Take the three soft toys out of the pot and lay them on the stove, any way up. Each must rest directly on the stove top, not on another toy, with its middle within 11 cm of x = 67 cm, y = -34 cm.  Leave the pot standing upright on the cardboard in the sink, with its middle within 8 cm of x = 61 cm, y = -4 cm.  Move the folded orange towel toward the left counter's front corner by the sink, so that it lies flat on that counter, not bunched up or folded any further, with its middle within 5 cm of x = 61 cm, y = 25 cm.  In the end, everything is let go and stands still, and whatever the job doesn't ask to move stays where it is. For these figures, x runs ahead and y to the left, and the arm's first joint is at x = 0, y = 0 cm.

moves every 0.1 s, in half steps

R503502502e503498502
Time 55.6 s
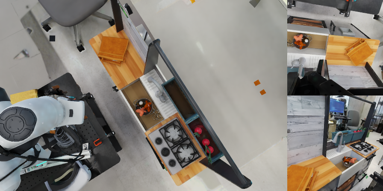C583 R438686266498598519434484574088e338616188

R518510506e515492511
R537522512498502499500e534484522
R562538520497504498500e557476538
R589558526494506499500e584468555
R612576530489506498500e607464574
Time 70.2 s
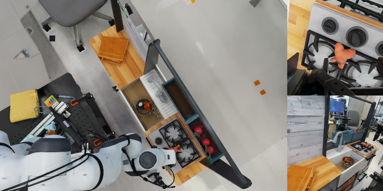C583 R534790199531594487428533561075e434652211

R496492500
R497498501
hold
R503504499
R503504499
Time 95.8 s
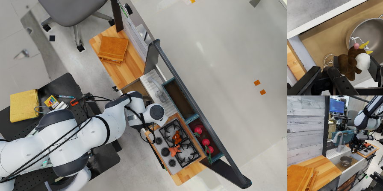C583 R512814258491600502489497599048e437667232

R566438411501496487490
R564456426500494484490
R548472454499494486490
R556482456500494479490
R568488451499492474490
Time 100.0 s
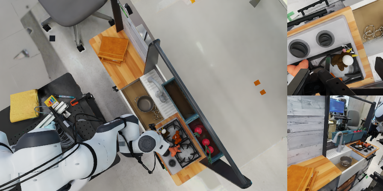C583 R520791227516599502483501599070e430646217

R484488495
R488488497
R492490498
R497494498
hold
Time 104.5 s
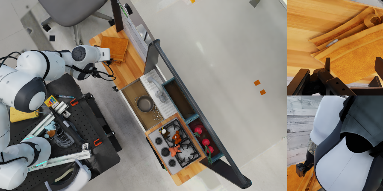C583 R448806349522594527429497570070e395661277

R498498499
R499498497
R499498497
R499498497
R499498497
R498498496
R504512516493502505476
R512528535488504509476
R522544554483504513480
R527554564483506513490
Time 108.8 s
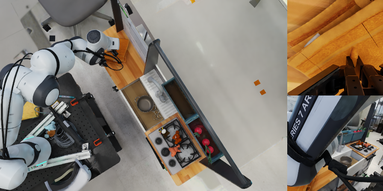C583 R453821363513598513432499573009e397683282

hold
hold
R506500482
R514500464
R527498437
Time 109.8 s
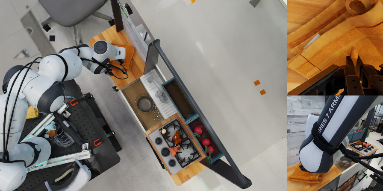C583 R463823349514598514434498575009e404679277

R504486429496494502491
R500484436496494502491
R495484453
R490484466
R487484479499494502521
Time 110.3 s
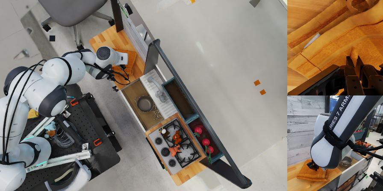C583 R466823341513598513434499575010e407676275

R486484485500494500521
R485484487500496500520
R486486488499496502511
R488486489
R492486493
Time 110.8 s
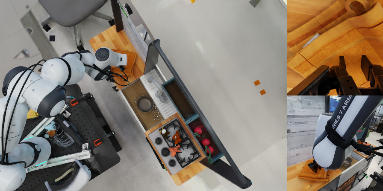C583 R464822339512598512432499574030e407675274

R496488500
R500488504
R502490508
R505494507
R503498506
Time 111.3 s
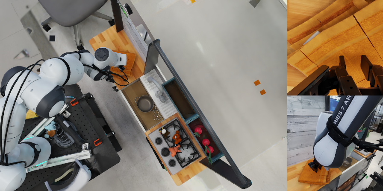C583 R464821339512599512432499573030e407673274

R502500504
R501478503501500498540
R497454501501500498540
R485414494500500500540
R472382484500500500540
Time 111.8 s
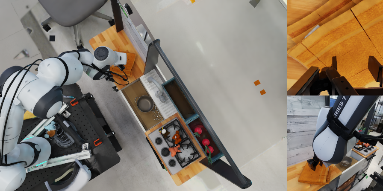C583 R464815340513598514432498573056e406668273

R458366473499500502536
R444360465497500501527
R443382462495500501518
R449404461495500501509
R466442467495502501500
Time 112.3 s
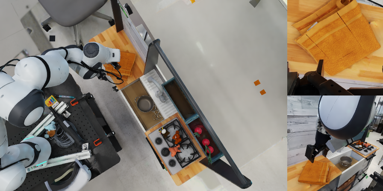C583 R457793338512598515431497572088e400649267

R481470473495504501500
R493490480496504500500
R501500487496504500500
R502502492
R504500498
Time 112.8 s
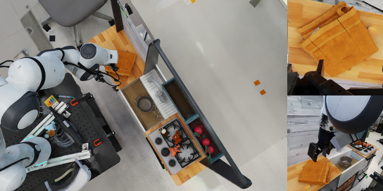C583 R455791335512598514431497573088e398645265

hold
hold
hold
R502498504
R503498502
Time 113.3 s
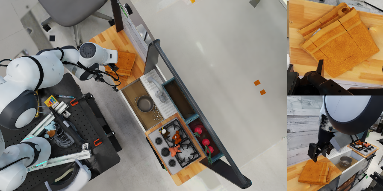C583 R455791335512598513432499573088e397645266

R505500503
hold
hold
hold
hold
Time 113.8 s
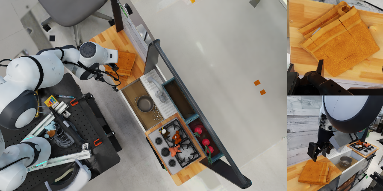C583 R455790335512598513432499574088e397645266

hold
hold
hold
hold
hold
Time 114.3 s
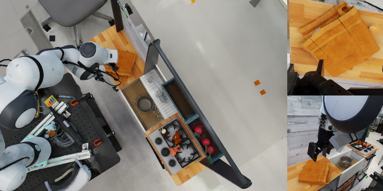C583 R455790335512598513432499574088e397645266

hold
hold
hold
hold
hold
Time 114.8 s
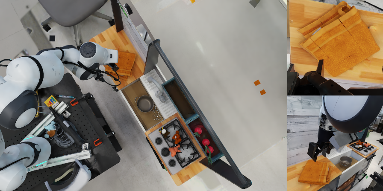C583 R456790335512598513432499574088e397645266

done
